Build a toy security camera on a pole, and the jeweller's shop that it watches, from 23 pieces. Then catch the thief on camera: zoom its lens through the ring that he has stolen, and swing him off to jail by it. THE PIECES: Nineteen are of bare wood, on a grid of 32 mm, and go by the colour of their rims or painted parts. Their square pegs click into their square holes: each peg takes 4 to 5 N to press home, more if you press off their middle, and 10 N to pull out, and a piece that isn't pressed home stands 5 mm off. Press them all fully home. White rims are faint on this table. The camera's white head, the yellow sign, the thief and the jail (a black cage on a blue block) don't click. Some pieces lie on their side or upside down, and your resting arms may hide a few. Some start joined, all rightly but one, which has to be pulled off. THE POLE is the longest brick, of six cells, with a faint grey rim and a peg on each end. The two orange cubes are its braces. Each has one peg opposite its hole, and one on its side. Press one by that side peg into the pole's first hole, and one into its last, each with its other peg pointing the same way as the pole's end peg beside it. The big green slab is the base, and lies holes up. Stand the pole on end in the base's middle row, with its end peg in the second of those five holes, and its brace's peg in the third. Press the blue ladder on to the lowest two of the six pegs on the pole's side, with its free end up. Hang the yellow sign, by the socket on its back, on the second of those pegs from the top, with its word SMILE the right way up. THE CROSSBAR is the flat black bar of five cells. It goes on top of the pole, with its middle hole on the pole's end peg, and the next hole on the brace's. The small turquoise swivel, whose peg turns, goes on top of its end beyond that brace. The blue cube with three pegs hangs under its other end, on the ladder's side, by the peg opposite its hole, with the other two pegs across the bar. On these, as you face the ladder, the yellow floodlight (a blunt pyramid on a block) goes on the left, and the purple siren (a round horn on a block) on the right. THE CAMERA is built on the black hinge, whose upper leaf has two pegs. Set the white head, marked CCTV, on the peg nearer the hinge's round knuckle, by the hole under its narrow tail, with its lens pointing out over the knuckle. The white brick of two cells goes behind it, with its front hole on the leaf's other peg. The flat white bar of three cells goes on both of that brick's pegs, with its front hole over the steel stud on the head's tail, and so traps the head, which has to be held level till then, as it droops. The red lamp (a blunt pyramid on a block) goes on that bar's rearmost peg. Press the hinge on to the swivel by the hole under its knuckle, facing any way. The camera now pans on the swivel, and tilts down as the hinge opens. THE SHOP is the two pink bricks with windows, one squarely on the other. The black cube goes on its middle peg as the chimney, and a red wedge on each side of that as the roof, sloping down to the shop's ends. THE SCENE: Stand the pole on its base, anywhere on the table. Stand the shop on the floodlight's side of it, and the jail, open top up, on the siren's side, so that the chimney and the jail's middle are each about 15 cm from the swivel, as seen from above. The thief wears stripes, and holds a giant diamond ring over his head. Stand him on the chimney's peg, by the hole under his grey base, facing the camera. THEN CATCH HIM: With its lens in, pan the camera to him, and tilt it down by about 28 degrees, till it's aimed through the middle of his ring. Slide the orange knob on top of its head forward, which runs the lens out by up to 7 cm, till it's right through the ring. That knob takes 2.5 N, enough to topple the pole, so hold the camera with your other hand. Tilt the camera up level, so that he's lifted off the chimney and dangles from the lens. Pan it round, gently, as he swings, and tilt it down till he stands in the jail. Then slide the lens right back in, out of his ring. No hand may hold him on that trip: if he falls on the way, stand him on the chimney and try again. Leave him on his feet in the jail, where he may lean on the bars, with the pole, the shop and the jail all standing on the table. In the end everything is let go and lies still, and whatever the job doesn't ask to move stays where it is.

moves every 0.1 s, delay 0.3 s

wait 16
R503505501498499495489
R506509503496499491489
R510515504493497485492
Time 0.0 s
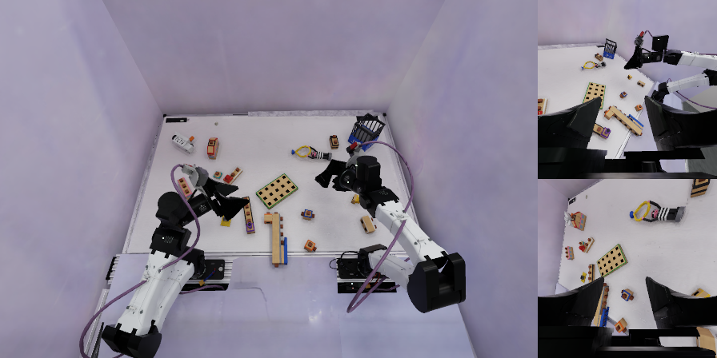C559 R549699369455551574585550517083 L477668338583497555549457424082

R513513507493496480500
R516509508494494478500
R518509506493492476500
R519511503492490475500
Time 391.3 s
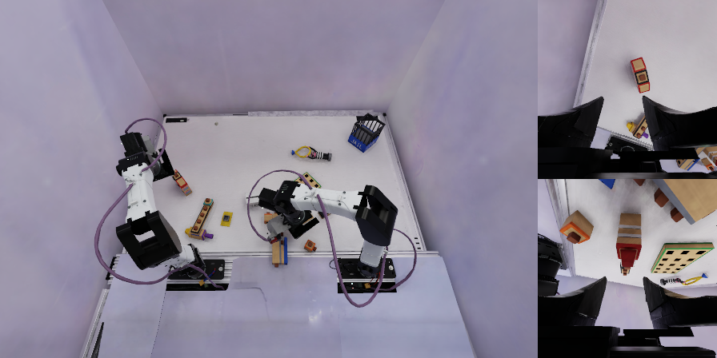C559 R533718337527596510448506585072 L393698370476583550590501543074

R496493503504501505500
R496493503504501504500
R497493503504501504500
R497492503503501504500
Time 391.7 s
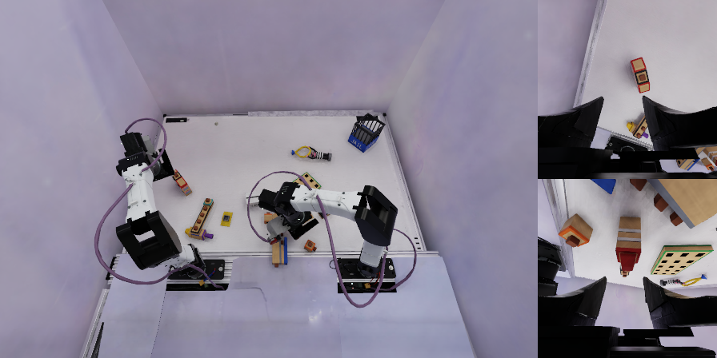C559 R532719337526596510447505585072 L393698370476583550590501543074

R497492503503501504500
R497492502503501504500
R497492502503501504500
R497492502503501504500
R496492502503501504500
R497492503503501504500
R497492503503501504500
R497492502503501504500
R497492502503501504500
R497492502503501504500
R497492503503501504500
R497492503503501504500
R497492503503501504500
R497492502503501504500
R497492502503501504500
R497493502503501504500
R497494502503501504500
R497494502503501503500
R497494502503501503500
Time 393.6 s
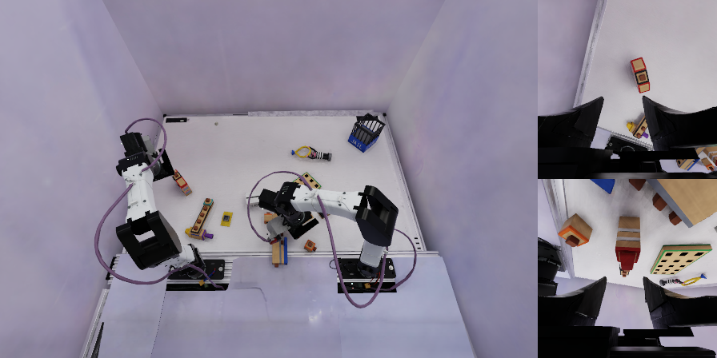C559 R532719337526596511447504585072 L393698370476583550590501543074

R498495502502501503500
R498495502502501503500
R495504500502502503500
R492513499502502504500
R493513499502503504500
R492517498501503503500
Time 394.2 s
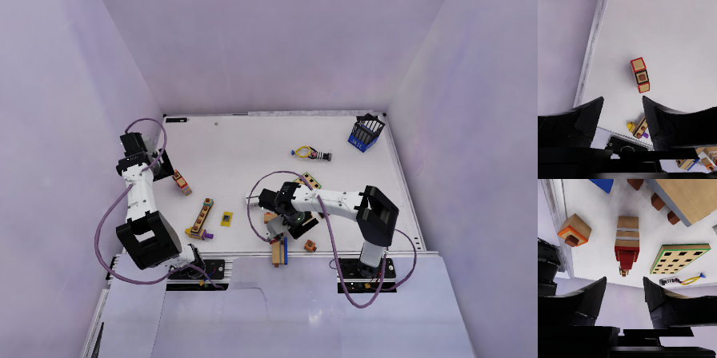C559 R532719337525596511447504585072 L393698370476583550590501543074

R492517499501503503500
R492519498500503502500
R494517497500503501500
R494515497500503501500
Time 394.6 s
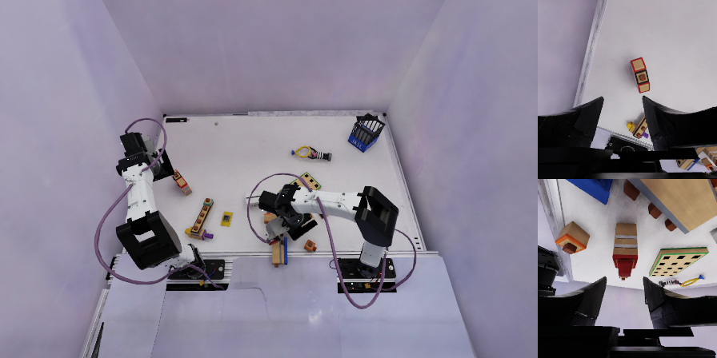C559 R531722337523597513447501585072 L393698370476583550590501543074

R495514497500503502500
R495514497500503501500
R496514497
R495514497
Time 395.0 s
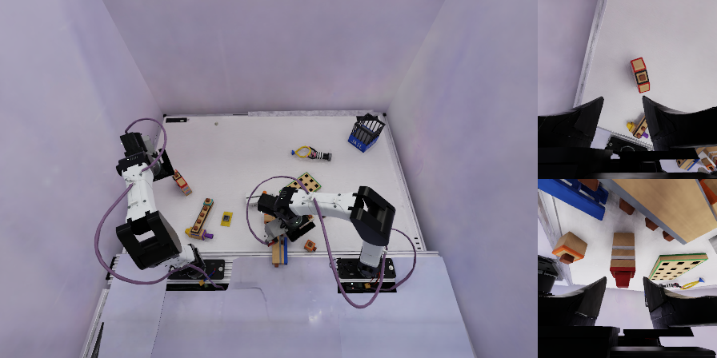C559 R530725337522597513448500585072 L393698370476583550590501543074

R496514496
R497511496
R498509497
R498506497
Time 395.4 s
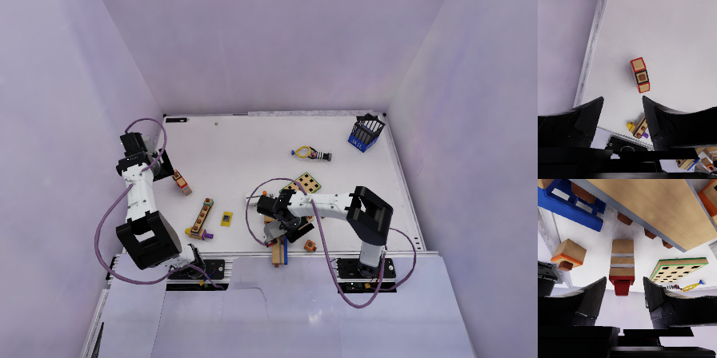C559 R529727336522597513448500585072 L393698370476583550590501543074

R498506498
R499506498
R499506498
R499506497
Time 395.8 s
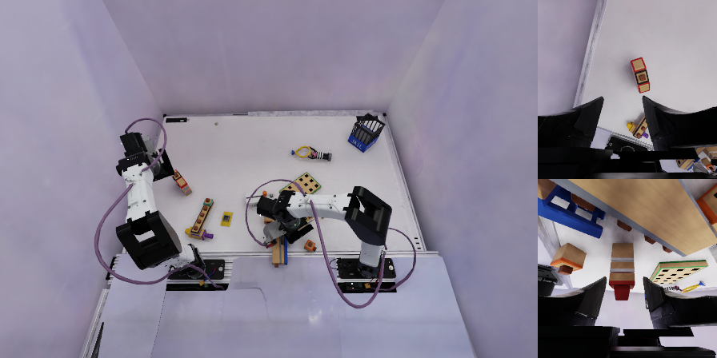C559 R528729336521597514448499586072 L393698370476583550590501543074

R499505497
R500505497
R500505497
R500505497
R500505497
R500505497
R499505498
R499504499
R499502499
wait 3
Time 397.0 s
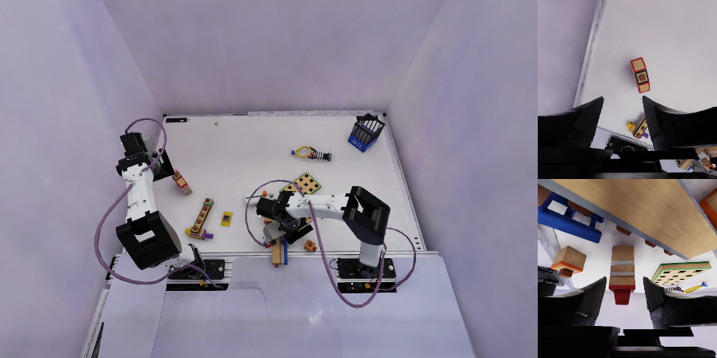C559 R529730336522597513450500586072 L393698370476583550590501543074

R499500499499500501460
R499500499499500501460
R499500499499500501460
R499500499499500501466
R499500500499500501469
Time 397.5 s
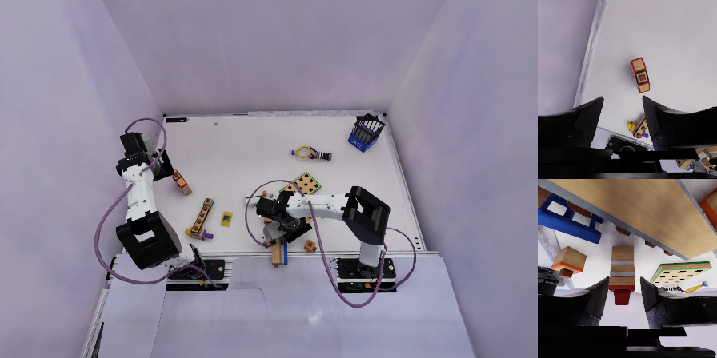C559 R529730336522597513450500586047 L393698370476583550590501543074

R499500499499500501470
R499500499499500501470
hold
hold
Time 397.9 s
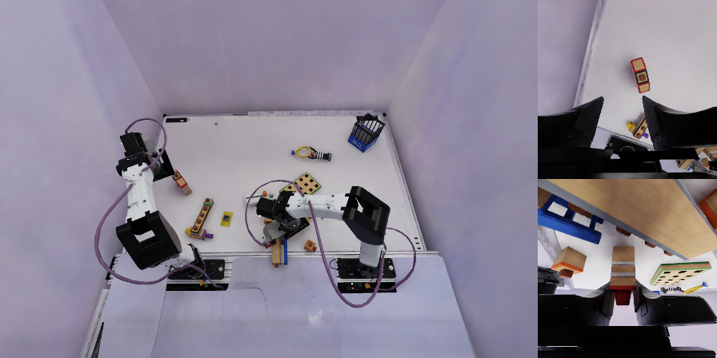C559 R528730336522597513450500586031 L393698370476583550590501543074

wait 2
R499488500 L507501503500505499508
R498475500 L515503506499510499508
R500461501500503502490 L524504509498516499506
R502447503501505504490 L532506511498521499500
R505447504503506504490 L529505509498519499500
R511454504504511507490 L532505508498521499500
R517464506505517508490 L536507507498524499500
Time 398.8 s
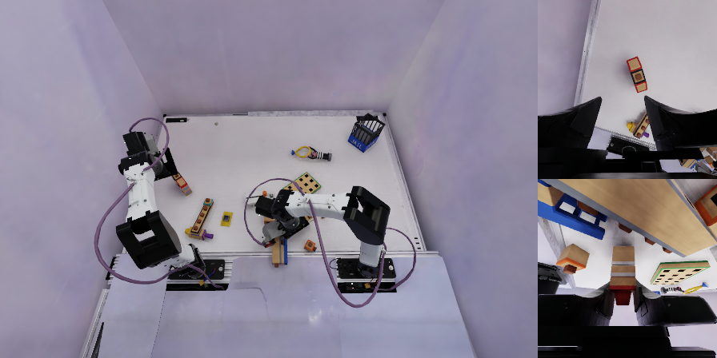C559 R528728335522597511450502587031 L395699371478583551592501539081

R520473508505522510490 L542508507498528499500
R520477508506525512490 L546509506497530498500
R519480506506525513490 L546511504497530498500
R517483506506525514490 L546512501497530498500
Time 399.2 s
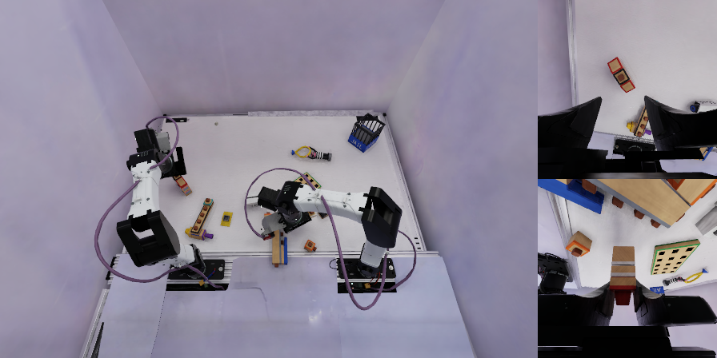C559 R528717336515598512459495591031 L406699375489584554599501517081

R512484508506525515490 L547512499497530498500
R511484509507526516490 L547511496497530498500
R509485509507526517490 L548513493497530498500
R509485508507526517490 L547514491497530498500
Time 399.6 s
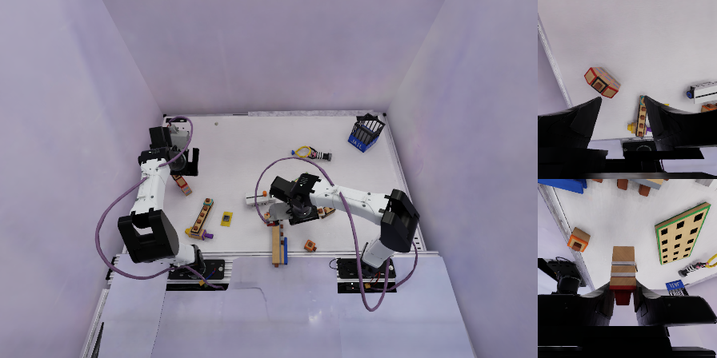C559 R535712337507599512481489598031 L418701378505584554599501489081

R508485508507525517490 L547514489497530497500
R507485509507525517490 L547515486496530497500
R506485509507525518490 L547516483496531497500
R506485510507525518490 L548516481496531497500
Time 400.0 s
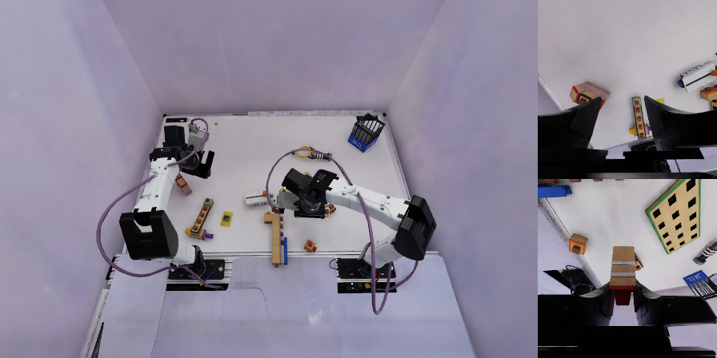C559 R539709338498599516507485599031 L432701379519583552593502463081

R505485510507525519490 L548515479496531497500
R504485511507525519490 L547516477496531496500
R504485511507525519490 L546516474496530496500
R503485511508524519490 L545515473497530496500
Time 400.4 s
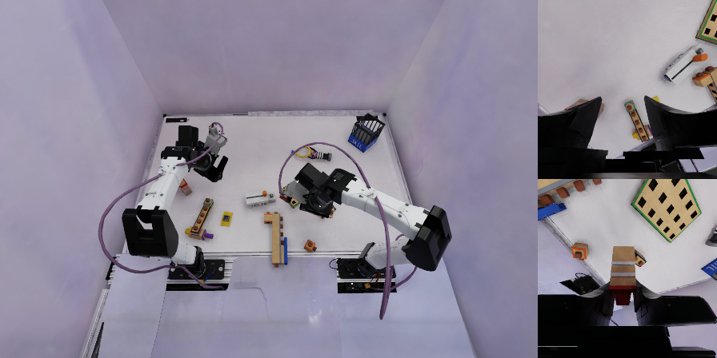C559 R543706339488597521532484593031 L445702378533582546579502438081

R502485511508523518490 L544515470497530496500
R501485511508522517490 L543514469497530496500
R500484512507520517490 L539514469496528495500
R500485513507518516490 L536514469496527495500
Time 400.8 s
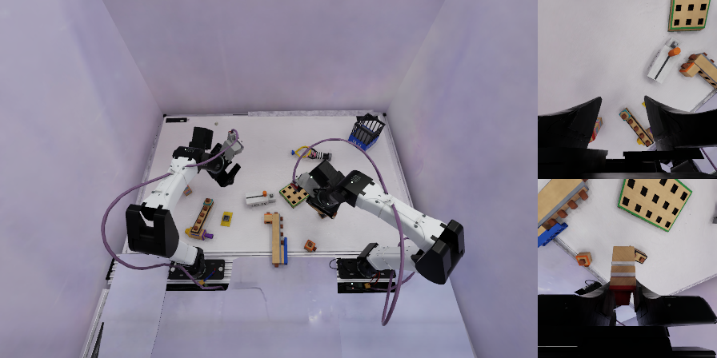C559 R545704339481594527552487585031 L456703375544582537562502421081

R500486512507516515490 L533515469496524495500
R499486512507515513490 L531517469496523496500
R498487512507512512490 L526523472495518496500
R498488512507510510490 L522526478495514497500
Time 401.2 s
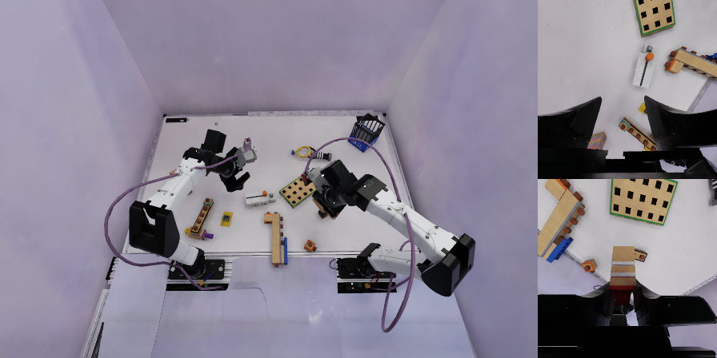C559 R548702340474590535569493572031 L470704370555579525537504407081

R498489512506509509490 L516527483496510497500
R497489512506507507490 L512520488497507497500
R496489512506506506490 L510517490497505497500
R497490512506505506490 L509515491497504497500
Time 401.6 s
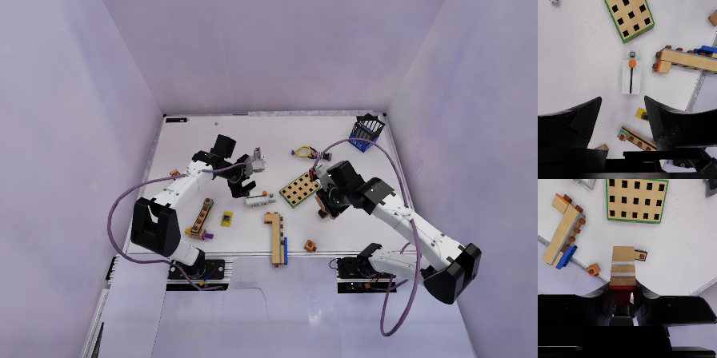C559 R549701340471588538576497565031 L476708365559579516523502403081

R497489512507505506490 L508517489496504497500
R498489512507504506490 L507519487496504497500
R497489512507504505490 L506516487496504497500
R497490512507503504490 L506515488496503497500
